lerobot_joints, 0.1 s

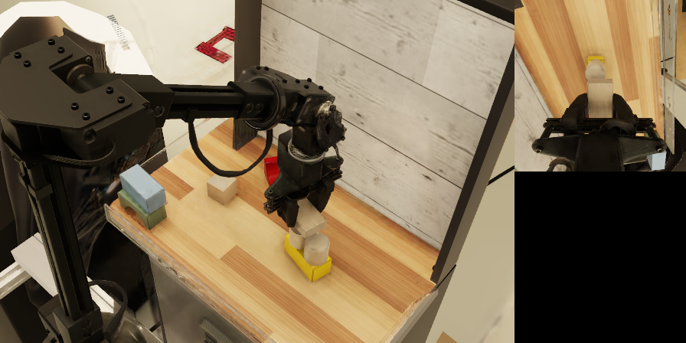R joints -5 4 27 1 59 -81, 281 -22 100, 0 0 -100, -97 26 0, 29. Camera -99 -299 677, 50 45 -74, 67 -74 0
{"j1.pos": -4.8, "j2.pos": 3.6, "j3.pos": 27.0, "j4.pos": 1.3, "j5.pos": 59.3, "j6.pos": -80.9, "grip.pos": 55}

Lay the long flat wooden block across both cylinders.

{"j1.pos": -6.5, "j2.pos": 4.4, "j3.pos": 27.3, "j4.pos": 1.3, "j5.pos": 58.3, "j6.pos": -83.6, "grip.pos": 0}
